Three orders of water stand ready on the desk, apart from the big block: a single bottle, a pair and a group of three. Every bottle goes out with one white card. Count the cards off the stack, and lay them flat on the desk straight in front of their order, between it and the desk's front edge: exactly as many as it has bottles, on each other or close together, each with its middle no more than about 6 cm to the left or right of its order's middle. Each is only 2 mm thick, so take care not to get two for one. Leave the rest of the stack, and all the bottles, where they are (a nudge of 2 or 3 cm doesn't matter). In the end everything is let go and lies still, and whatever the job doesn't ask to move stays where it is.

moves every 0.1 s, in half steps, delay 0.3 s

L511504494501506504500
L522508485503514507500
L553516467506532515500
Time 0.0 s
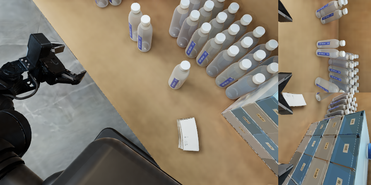C576 R590652219529558576594498466107e513625123 L452655316559560554566503425107e386622212

L576528450507544523500e429456583
L598532437508554527500e427460629
L603538430510562532500
L609536429510564530500
L609532429510564530500
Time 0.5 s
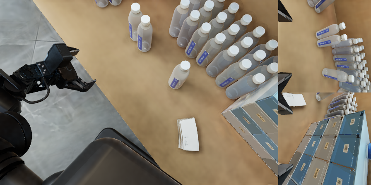C576 R590652219529558576594498466107e513625123 L463659309562566543545515412107e378617225

L609530433512564530500
L610526437514564528500
L614530440516566533500e674536693
L625536435519576537500e723522692
L636542429524586544500e768496690
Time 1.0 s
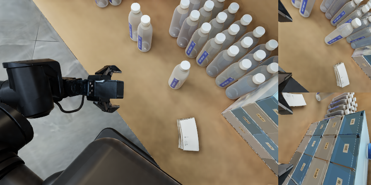C576 R590652219529558576594498466107e513625123 L488669292558580516491526404107e381618271

L644546424529596549500e808460680
L648550426535602553500e833422655
L647554434540606556500e845384618
L641554448545606555500e836358569
L635552461543598551500e803352511
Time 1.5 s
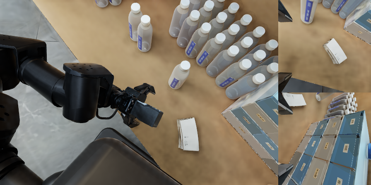C576 R590652219529558576594498466107e513625123 L511675275547588495449522417107e416623297

L616540478537578540500e732380463
L596528481527554526500
L561520485514532516500
L540512490509520509500
L518506501503508505500
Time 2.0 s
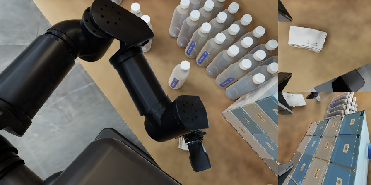C576 R590652219529558576594498466107e513625123 L540687258506600495402505479107e476602305

L501508492
hold
hold
hold
hold
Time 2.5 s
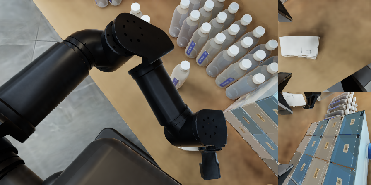C576 R590652219529558576594498466107e513625123 L547689256500600500400500492107e486602298

L502512500500500500479
L504526501500500500479
L504536501500500500473
L498540498500500502485
L497532495500500502492
L497522493
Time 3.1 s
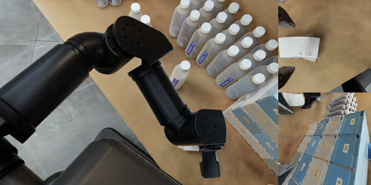C576 R590652219529558576594498466107e513625123 L548692257500600500400500492086e485604297

L499510496
hold
hold
hold
L502500500500500498495
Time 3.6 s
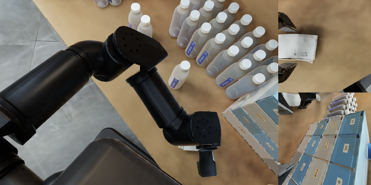C576 R590652219529558576594498466107e513625123 L548698257499600500400499491075e484610295

L502500498500500498495
L500500500500500500494
L500500500500500500494
L500500500500500500494
L500500500500500500494
L500500500500500500494
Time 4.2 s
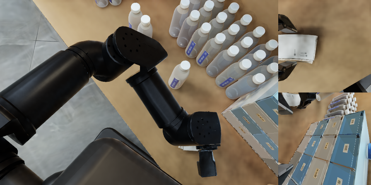C576 R590652219529558576594498466107e513625123 L548698256500600500400500492069e484610295

L500500500500500500494
L500500500500500500494
L500500500500500500494
L500500500500500500495
L500500500500500500495
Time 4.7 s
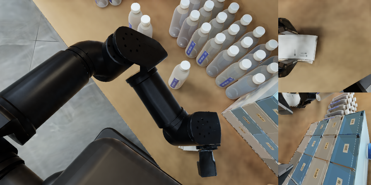C576 R590652219529558576594498466107e513625123 L548698256500600500400500492061e484610295

L500492500500500500507
L500482500
L493462503
L484448510
L462452523500484500500e461502531
L441462532500468500500e447518531
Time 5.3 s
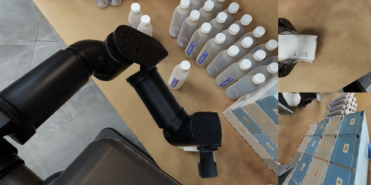C576 R590652219529558576594498466107e513625123 L548695256500600500400500492060e483609296

L414482534498456500500
L403484543498450500500
L409490539498454500500
L422490533498460500500
L447494521498474500500
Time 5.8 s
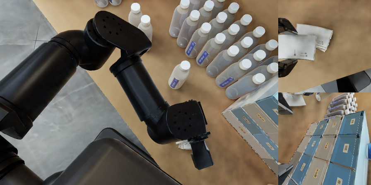C576 R590652219529558576594498466107e513625123 L533686264500600501406500467060e473610303

L466496513498484500500
L485498506500492500500
L490502499e487522492
L491510493
L495506495e502494502
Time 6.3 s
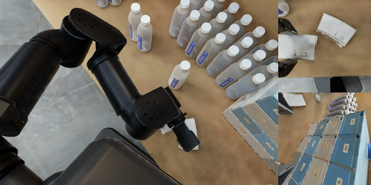C576 R590652219529558576594498466107e513625123 L520683272501600500418501443060e459615307

Le503490507
Le503488507
Le503490507
Le503490507
Le503490507
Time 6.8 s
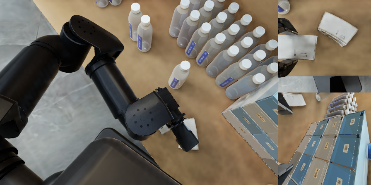C576 R590652219529558576594498466107e513625123 L518684271500600500418500442060e457618305

Le503490507
L492502511
L482502524
L460506553
L447506575
L430508595
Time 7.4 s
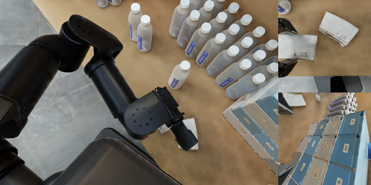C576 R590652219529558576594498466107e513625123 L517684273500600500418500443060e454618306

L425508600
L420508606e371476500
L420508606e380472493
L418510607
L420508608
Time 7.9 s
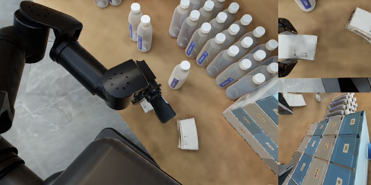C576 R590652219529558576594498466107e513625123 L502686293500600500418500443060e430613310

L422508610
L422508610
L430526595
L442542581
L463552547
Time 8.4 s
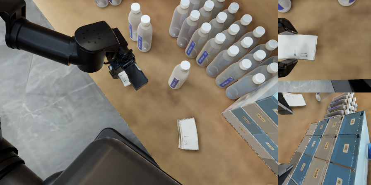C576 R590652219529558576594498466107e513625123 L483689319500600499417500444060e407604308

L478556525
L493544503e507526493
L496528497e503522492
L500514498498500500514
L500504500500500500514
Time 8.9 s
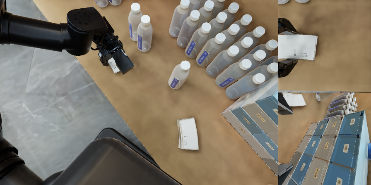C576 R590652219529558576594498466107e513625123 L473699333500600501418500442060e403603307

L502498502500500500511
hold
hold
hold
hold
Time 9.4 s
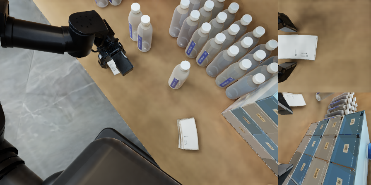C576 R590652219529558576594498466107e513625123 L472702333499600500418499442074e403605306

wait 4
L500488500
L500474498
L512448486
L522432473
L550440445501508496500
L568456423502516498500
L581476403500522498506
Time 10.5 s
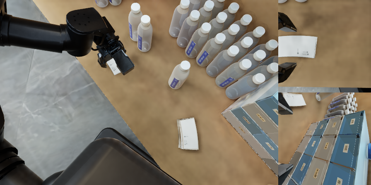C576 R590652219529558576594498466107e513625123 L474695331499600499418498442074e403604306

L582490397498522498506
L579496398498520500507e563556499
L583496399498520500500e574560494
L586500397498518498500
L587502401500520498500
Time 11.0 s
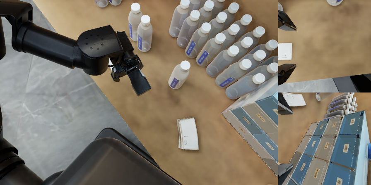C576 R590652219529558576594498466107e513625123 L491687311499600501411500454080e412609308

L591506404498520500500
L591510412500518500500
L593512418500518500500
L593512418500518500500
L596512421500518500500
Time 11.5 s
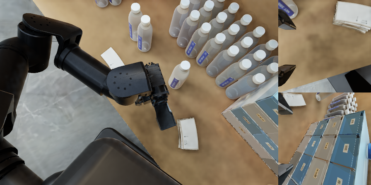C576 R590652219529558576594498466107e513625123 L513687286500600500405500469083e435621306

L595512417500518500500e613500462
L585512425502516500500e603494460
L580508437502516498500
L555508455500510500500
L534506473502506500500
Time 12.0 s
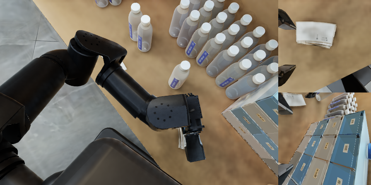C576 R590652219529558576594498466107e513625123 L537690265500600499401500485083e462625298

L514506488
L505502495
hold
hold
hold
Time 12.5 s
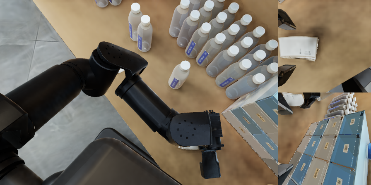C576 R590652219529558576594498466107e513625123 L548691257500600500400500491083e474625291

L500512502500500500495
L500522502500500500495
L498530500500500500494
L499532496500500500495
L497526495
L496518497
L498510498
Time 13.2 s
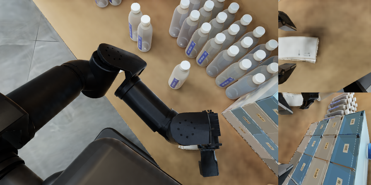C576 R590652219529558576594498466107e513625123 L548695257500600501400500491077e474626290

L498504498
hold
hold
L498502498498502500495
L498502498498502500495
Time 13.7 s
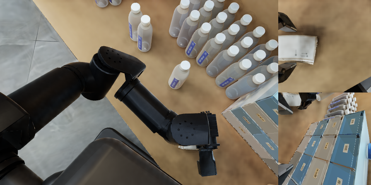C576 R590652219529558576594498466107e513625123 L548698257500600501400500491075e473627289

L498500502500500500494
L500500500500500500494
L500500500500500500494
L500500500500500500494
L500500500500500500494
L500500500500500500494
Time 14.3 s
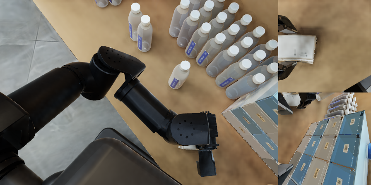C576 R590652219529558576594498466107e513625123 L548698257500600500400500492066e473627289

L500500500500500500494
L500500500500500500494
L500500500500500500495
L500500500500500500507
L500492500
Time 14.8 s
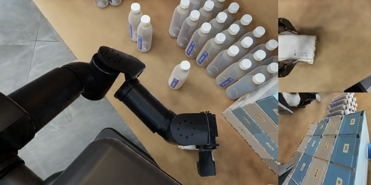C576 R590652219529558576594498466107e513625123 L548698257500600500400500492060e473627289

L500482500
L495462505
L488446510
L464450523500482498500
L445462532500466498500
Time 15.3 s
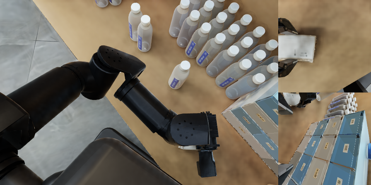C576 R590652219529558576594498466107e513625123 L547696257499600500400499492060e472627290

L418478539500458500500
L405484543500452500500e442490540
L405492539498456502500e446484537
L422488537500462500500
L446492527500474500500
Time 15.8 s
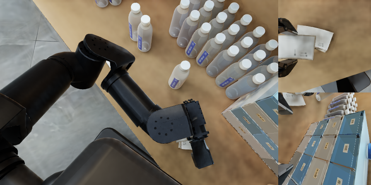C576 R590652219529558576594498466107e513625123 L533686265500600500406501466060e464625297

L465496515500486500500
L485498506500494500500
L494500499
hold
hold
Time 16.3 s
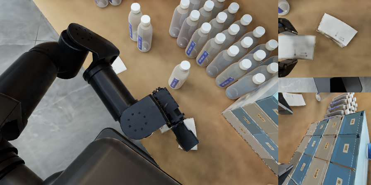C576 R590652219529558576594498466107e513625123 L519685272500600500418500443060e454623303

hold
L493502509
L487506518
L476518541
L465528558
L463548557
L469564550
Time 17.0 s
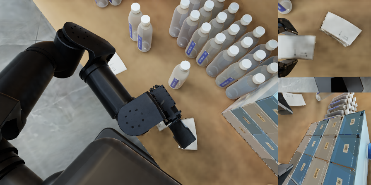C576 R590652219529558576594498466107e513625123 L516686275500600500418500443060e450623303

L478560529
L486550514
L498534502
L498524500
L502510500500500500515
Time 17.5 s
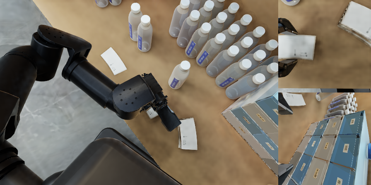C576 R590652219529558576594498466107e513625123 L510698286500600500418500443060e436626302

L502504500500500500515
L502500500500500500510
hold
hold
hold
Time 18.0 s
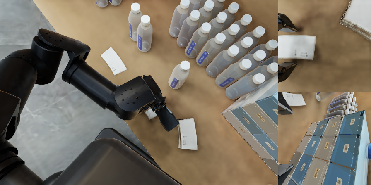C576 R590652219529558576594498466107e513625123 L509702286500600500418500443073e436628301

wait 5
L502486498
L502470498
L520450485
L536438473500506498500
L572454446500526498500
L595476431500540498500
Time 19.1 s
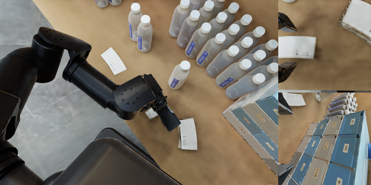C576 R590652219529558576594498466107e513625123 L510698285499600500418499442074e438627302

L602494422500546498508
L602502424502546500508
L595506427502544500508
L588504434502540500500
L561504456502526500500
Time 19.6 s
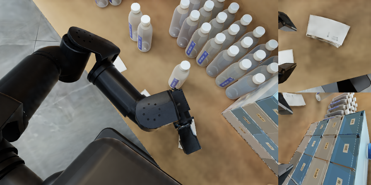C576 R590652219529558576594498466107e513625123 L530691269500600499405500468078e457625300

L540502473500516498500
L516504490500508500500
L505502497
hold
hold
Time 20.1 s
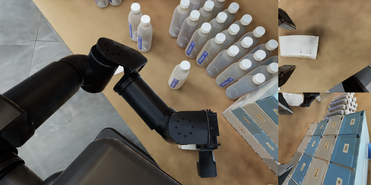C576 R590652219529558576594498466107e513625123 L546692257500600500400500494084e473623293

hold
L500512500500500500495
L502524500500500500495
L500534500500500500494
L498536498500500500494
L496528497
L498520498
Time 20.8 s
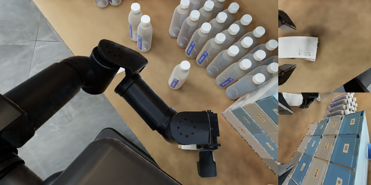C576 R590652219529558576594498466107e513625123 L547695257500600500400500494080e474624292

L500510498
L498504498
hold
hold
L500502500500500500495
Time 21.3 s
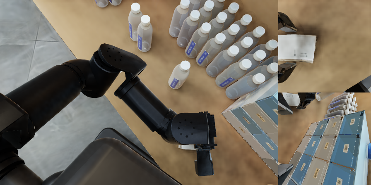C576 R590652219529558576594498466107e513625123 L547700257500600500400500494075e474626290

L500502500500500500495
L500500498500500500494
L500500498500500500494
L500500500500500500494
L500500500500500500494
L500500500500500500494
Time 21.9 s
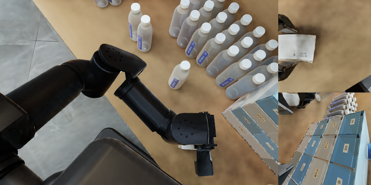C576 R590652219529558576594498466107e513625123 L547700257500600500400500494068e474626290

L500500500500500500494
L500500500500500500494
L500500500500500500495
L500500500500500500495
L500488500500500500507
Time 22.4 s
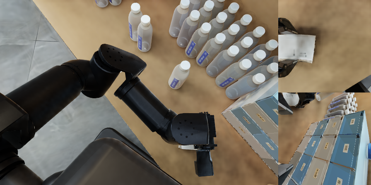C576 R590652219529558576594498466107e513625123 L547700257500600500400500494061e474626290

L500476502
L484454510500494500500
L471438520500488500500
L438448538500468498500
L409466554500448498500
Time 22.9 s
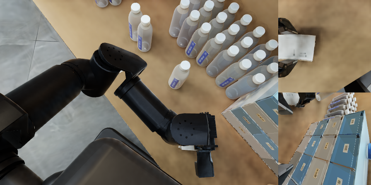C576 R590652219529558576594498466107e513625123 L546697256500600500400500494061e473625291

L393482553498442500500
L396488548498444500500
L422492533500462502500
L451494519500476502500e473490516
L478496509500490500500
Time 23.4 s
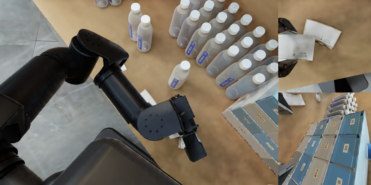C576 R590652219529558576594498466107e513625123 L527687268501600500410501456061e460624300

L493498505
hold
hold
hold
L490500511
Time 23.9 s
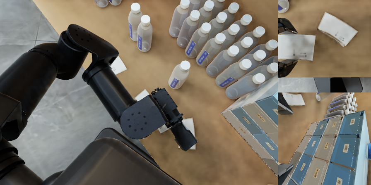C576 R590652219529558576594498466107e513625123 L518686272500600500418500442061e452623303

L483500522
L461500549
L444500567
L427502586
L420502592
L417502597
L417502597
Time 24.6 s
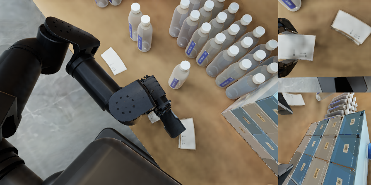C576 R590652219529558576594498466107e513625123 L509687283500600500417500444061e439621306

L417500599
L417500601
L416500603
L414500605
L414502603
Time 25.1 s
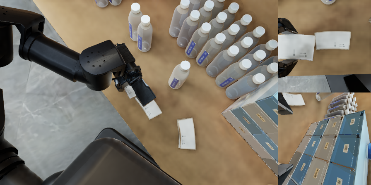C576 R590652219529558576594498466107e513625123 L488688306500600499417500444061e411611307

L414502605
L414500605
L416498605
L416500605e479488489
L416500605e489498492
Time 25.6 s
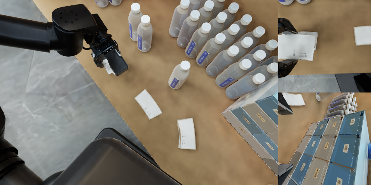C576 R590652219529558576594498466107e513625123 L467689330500600499417500444061e395598304

L411504600
L411504600
L415502601
L418502603
L433520587
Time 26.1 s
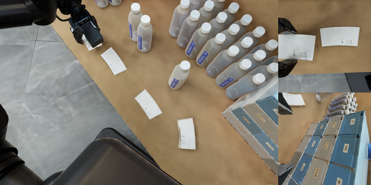C576 R590652219529558576594498466107e513625123 L446689355500600499417500444061e392596303

L448538569
L472550538
L485552520
L495540507
L498524502
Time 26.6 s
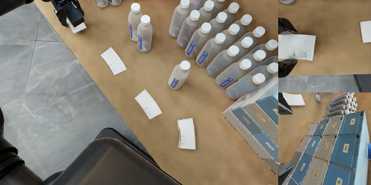C576 R590652219529558576594498466107e513625123 L429695376500600500418500443061e402601307

L498510500500498500514
L500504500500500500514
L500502500500500500510
hold
hold
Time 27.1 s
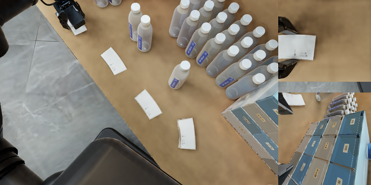C576 R590652219529558576594498466107e513625123 L428702377500600500418500442068e410606309

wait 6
L500488500
L500476500
L498446500
L498422500
L496410499
